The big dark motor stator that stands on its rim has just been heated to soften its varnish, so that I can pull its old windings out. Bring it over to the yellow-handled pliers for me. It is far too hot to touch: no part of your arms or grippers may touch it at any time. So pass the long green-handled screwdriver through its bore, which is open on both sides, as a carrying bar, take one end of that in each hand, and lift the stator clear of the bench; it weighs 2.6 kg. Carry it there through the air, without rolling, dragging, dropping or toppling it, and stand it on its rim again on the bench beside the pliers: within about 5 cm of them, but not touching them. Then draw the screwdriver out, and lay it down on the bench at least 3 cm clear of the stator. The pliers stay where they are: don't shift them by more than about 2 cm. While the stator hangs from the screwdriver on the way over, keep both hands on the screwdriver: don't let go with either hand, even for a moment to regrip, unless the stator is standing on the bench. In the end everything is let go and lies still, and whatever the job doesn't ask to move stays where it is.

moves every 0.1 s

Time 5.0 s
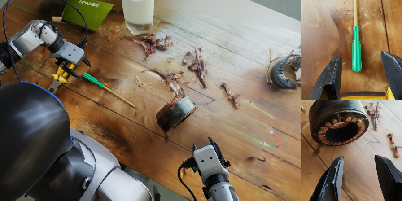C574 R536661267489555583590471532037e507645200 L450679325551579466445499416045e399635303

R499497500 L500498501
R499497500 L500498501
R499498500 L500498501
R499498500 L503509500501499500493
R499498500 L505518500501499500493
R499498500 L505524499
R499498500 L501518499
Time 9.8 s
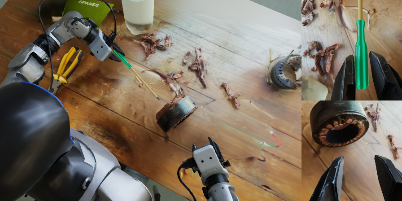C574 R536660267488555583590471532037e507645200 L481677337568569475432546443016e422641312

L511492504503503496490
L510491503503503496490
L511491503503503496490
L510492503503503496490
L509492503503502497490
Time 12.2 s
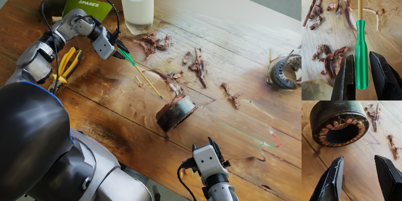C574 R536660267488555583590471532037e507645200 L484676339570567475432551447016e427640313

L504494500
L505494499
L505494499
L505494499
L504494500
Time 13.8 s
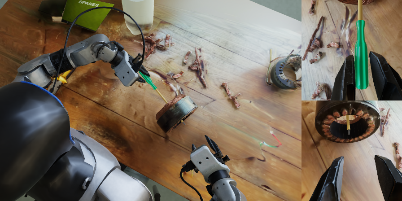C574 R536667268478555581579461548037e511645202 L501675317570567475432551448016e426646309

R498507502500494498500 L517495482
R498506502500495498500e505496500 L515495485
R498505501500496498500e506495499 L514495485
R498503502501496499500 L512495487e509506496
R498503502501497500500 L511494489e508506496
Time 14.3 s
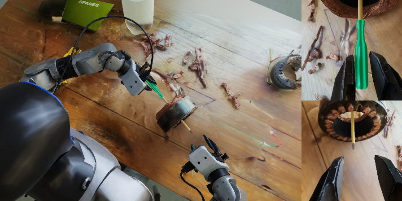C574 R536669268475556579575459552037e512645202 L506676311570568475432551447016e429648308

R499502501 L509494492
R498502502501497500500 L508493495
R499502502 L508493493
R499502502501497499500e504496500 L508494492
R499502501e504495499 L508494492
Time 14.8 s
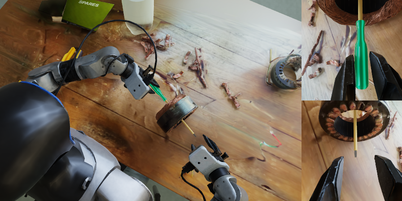C574 R536670268473556579573458554037e513644203 L508676308570567476432551447016e430650307

R498501502 L507494494
R498500502 L506494496
L505494497501502498490
L505493497501502498490
L505493497501502498490
L505493497501502498490
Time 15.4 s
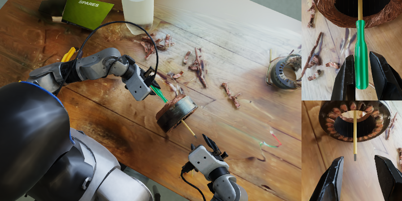C574 R535670269473555579572458555037e514644203 L509676307570567475432551447016e431650307

L504493497501501498490
L504494498501501498490
L504495498
L503496499
L503496499
L503495499
L503496499
L503495499
L503495499
L503496499
L503496499
L503496499
L503496499
L503495499
L502496499
L502497499
L502497499
L502497499
L502497499
L502497499
R498505506500500500490 L501497499
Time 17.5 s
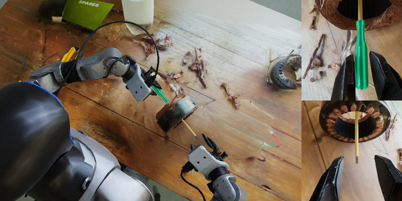C574 R535670269472555579572458555035e514644203 L510675307570567475432552448016e432650307

R496510511500500500490 L501498500
R495513513499500499494
R496510508
R497508507
R497506508
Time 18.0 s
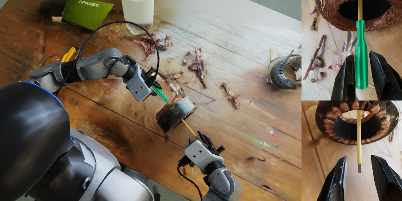C574 R534673272473556578572458555028e514645204 L510674307570567475432552448016e432650307

R497506509
R497506508
R497506507
R497506506
R498506507
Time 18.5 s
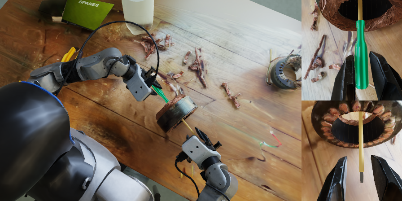C574 R533676275472556578572458555028e514647206 L510674307570567475432552448016e432650307

R498505506
R499503504500500500473
R499502502500500500473
R500501502500500500486
R498501501500499500495
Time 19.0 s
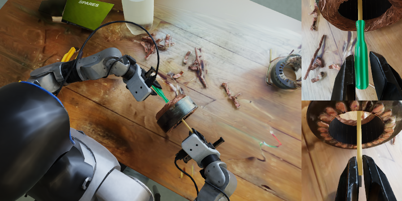C574 R533676277473555579572457554006e514648207 L510674307570567475432552448016e432650307

R498501500500499500496
R498501500
R498501500
R498501500
R498501500
R498501500
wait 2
R499492501 L500491500
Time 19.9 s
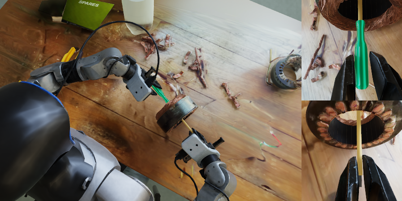C574 R533677277473555579573457554006e514648207 L510674307570567475432552448016e432650307

R500484501 L501483501
R499480501 L501479500
R499480500 L501480499
R500484500 L501482500
R501485501 L503482501
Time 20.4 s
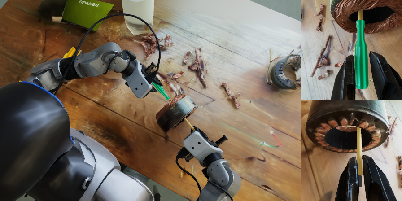C574 R533670277473556578573458555006e516646206 L510668307569568475432550447016e433647309

R503486502 L505481502
R505482504 L507476504501501497490
R506477505503500498496 L508471505503501495490
R506471506504500497496 L508465506504500493490
R505465506505500497496 L507461506504500493490
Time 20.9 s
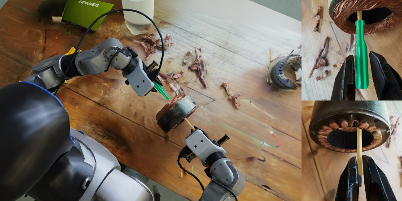C574 R533668276470558576573463557006e517644206 L510666307566570473429546447016e435645310

R505461506505500497495 L507460506504500493490
R504469505505501497495 L506467506503500493490
R503478505505501497495 L505476506504500493490
R503485505505500497495 L505482505503500494490
R504486506506500497496 L505483506504500494490
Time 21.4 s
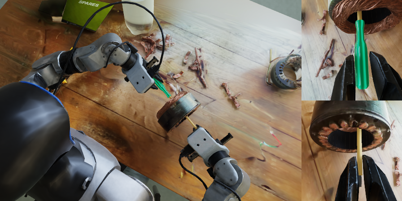C574 R533661276471559575574464557006e519641205 L510660307566570473429547447016e436643311

R504486506506500497496 L505483506504500494490
R504486506506500497496 L506483506504500494490
R504486506506500497496 L506483506504499494490
R504486506506500496496 L506483507504499494490
R498486512506496497496 L495483509504496494490
R492486518506493497496 L486483512504492494490
R481487524506491497496 L474483515504491494490
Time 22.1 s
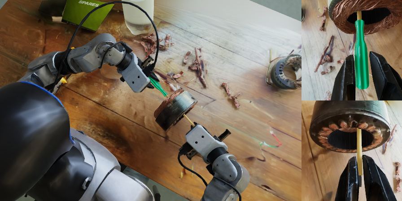C574 R530661279466558574571463561006e521642207 L506659308568569476432547444016e432643311

R476488526506491497496 L469484517504491494490
R478488524506493497496 L473483516504493494490
R477488524506494496496 L473483517504493495490
R474488525505494496496 L470484519504493495490
R472488526505494497496 L468484519505493495490
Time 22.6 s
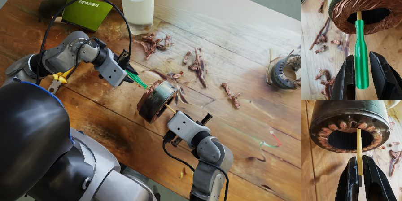C574 R518661287458558570563464568006e524642212 L490659313570570483439546436016e417644308

R471489526506494497496 L468484519505493494490
R470489527506494497496 L467484520506493494490
R471489527506494497496 L468484520506493495490
R471489527506494497496 L468484521506493495490
R470490527506494498496 L467484520506493495490
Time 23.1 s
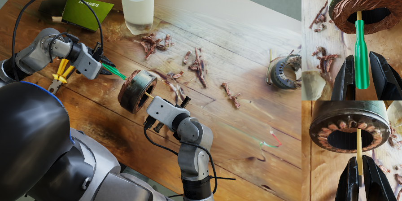C574 R506660295452558566556463574006e528644221 L476659318572569490445547430016e404644302

R470490526506494498496 L467485520506493496490
R469490527506494498496 L466484521506493496490
R468490528506493498496 L465484522506493495490
R469490527507494498496 L466484521506493495490
R468490527507493498496 L466484521506493496490e482488484
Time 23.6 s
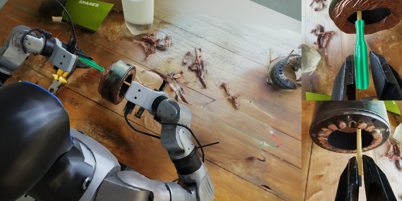C574 R492660304445558560548464580006e529646237 L459659324572569498453546424016e394642293

R467490527506493498496 L465483522507493496490e483486485
R469489527506494498496 L467484521507493496490
R469489527507494499496 L467484521507493496490
R468489528507493499496 L465484522507492496490
R469489528507493499496 L466484521506493496490
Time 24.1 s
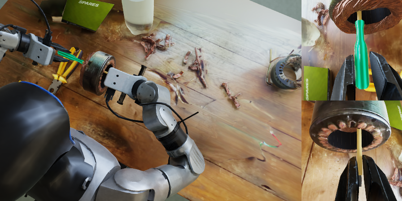C574 R477661313439558553539464584006e524647252 L443660330571570506461546420016e389640286

R471497526507494499496 L469493520506493496490e492489492
R473506524507495499496 L471503519506494496490e493490494
R482504518507497499496 L482501515506496496490
R493503514507499498496 L493500513507498495490
R499503511508500498496 L500501511507499496490
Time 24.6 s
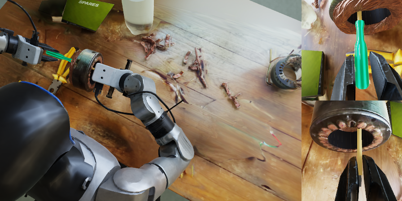C574 R467667319436558549533464587006e519649259 L432665333571570510466546418016e387639283

R499504509507500499495 L501503510506499496490
R500503508506500500495 L501501509506499497490e499496502
R500503506506500500495 L500501505505499497490e497495499
R498508502504499500496 L499506499503499499490
R498510499 L498508496
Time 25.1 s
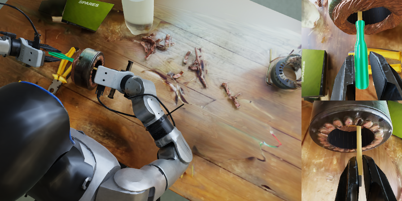C574 R468671321436555553534458584006e518651257 L432669335573567515469552421016e387640283

R498511498 L498510494
R498509499 L498508495
R499508500 L499507497
R499507501 L499507499
R499507502 L499507500
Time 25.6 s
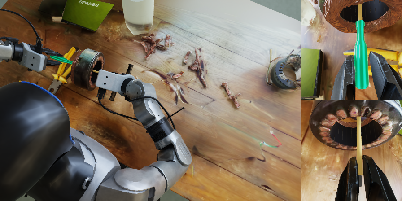C574 R468675320436555553533458584006e517652256 L432672334573567516469553421016e387641281

R499507502 L499507500
R499506501 L499507500
R499504501 L498504499
R499502501 L498502499
L498501499
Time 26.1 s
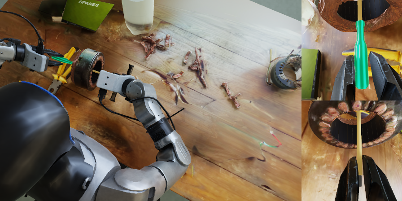C574 R468677321436555553533457584006e517652255 L432674334573566516469553421016e388642282

L498501499
L498500498
L498500498
L498500498
L498500499
L498500499
L498500499
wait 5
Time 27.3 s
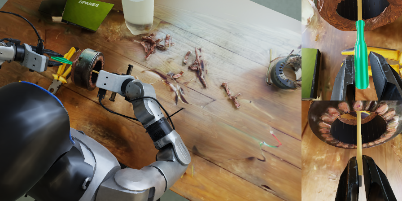C574 R467677321436555553533457584006e517652256 L432675334573567516469553421016e388642282

hold
hold
hold
R500500500500501500528
R500500500500501500528
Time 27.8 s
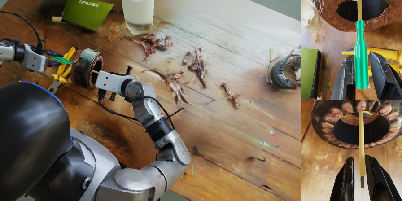C574 R467677320436556552532458585020e517652256 L432674334573566515469553421016e388642282

R501499502500501500520
R501498502
R501498502
R501497503
R501497503
R513494500 L485502502499496499490
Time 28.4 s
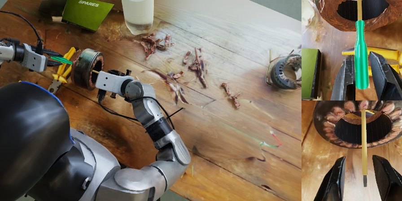C574 R467678320436557551531459586032e517652256 L432674334573566516469553421016e388642282

R524490496 L470502505499492498490
R525487496502502501500 L468500506500490497490
R525481495503501502500 L468498502501489498490
R529477494502501503500 L467498498501488498490
R532474493502501503500 L465497497501487498490
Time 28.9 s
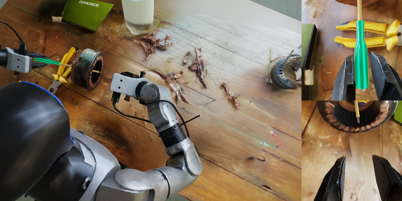C574 R478674317437558551531459586032e523649251 L418676334570567524480551416016e386641278

R527473494502501503500 L465496494502485498490
R524474495503501502500 L463496488502484499490
R522476496502502502500 L465495487502485499490
R515483498502502502500 L468494484503486498490
R507489501502502502500 L468494481503485498490
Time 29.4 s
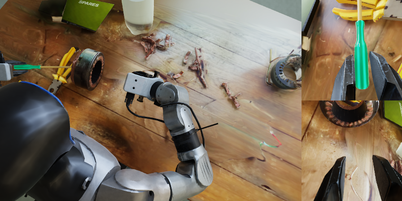C574 R488665313436557551531459586032e528645246 L401676327563566541502551414016e383639267

R503495502502502502500 L467496476502484499490
R504496503 L479495486502490500490
R504496503 L491496505497490498490
R504496503 L498499519491488495490
R504496503 L498502524485485494490
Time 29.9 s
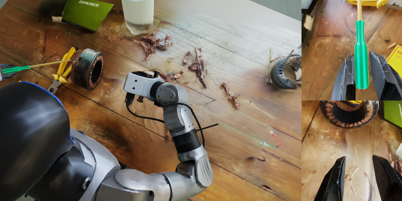C574 R487665313435557551531459586032e528645246 L395675327557567548518547413016e383637262

R504496503 L498505523483484493490
R504497503 L498510522482483493490
R504496503 L498514520482483493490
R504496503 L496522513481483493490
R504496503 L495526506482483494490
